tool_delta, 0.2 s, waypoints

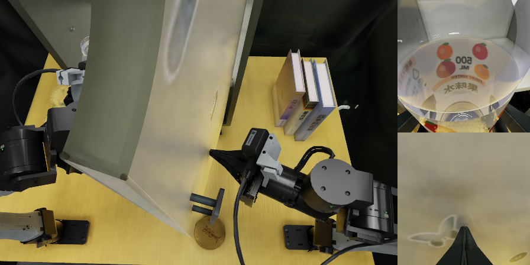R 32 424 145, -87 15 46, 47 0 88, 0. L -175 431 298, 11 27 96, 99 2 -12, 59. Camera 855, 0 91 41, 100 0 0

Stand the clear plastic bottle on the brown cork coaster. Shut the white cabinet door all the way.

R511501530490503502500 L471473485487502502496
